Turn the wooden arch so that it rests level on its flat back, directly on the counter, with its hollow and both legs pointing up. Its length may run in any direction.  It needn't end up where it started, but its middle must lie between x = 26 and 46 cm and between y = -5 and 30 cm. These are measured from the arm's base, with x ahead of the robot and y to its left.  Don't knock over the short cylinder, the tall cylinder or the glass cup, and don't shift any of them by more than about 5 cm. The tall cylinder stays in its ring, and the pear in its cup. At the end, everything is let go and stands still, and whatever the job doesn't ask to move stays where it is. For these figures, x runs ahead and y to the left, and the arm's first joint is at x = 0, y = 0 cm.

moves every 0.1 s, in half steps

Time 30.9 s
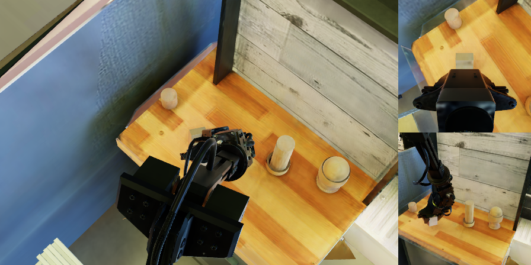C565 R500699336472586544406485470029

R515512497531488498490
R514514499530488499490
R513516498530488499490
R507520495530488502490
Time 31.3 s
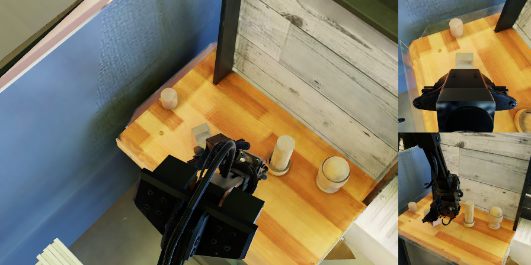C565 R502700337469573561410499456029

R507512495517496502490
R510514495
R507512498
R506508500
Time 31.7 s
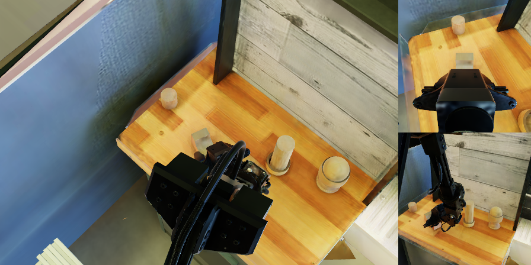C565 R502703336468571563411500455029

R507506501
R506506502
R506504502
R507500504
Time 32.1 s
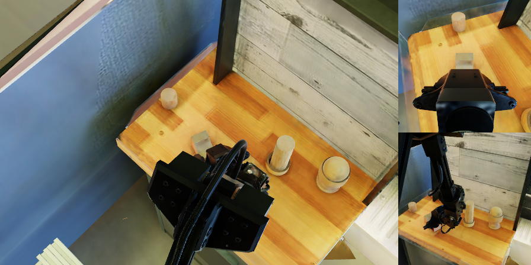C565 R502704336468571563410499456029

R507498504
R506498502
R507498501
R506498502
R504498501
hold
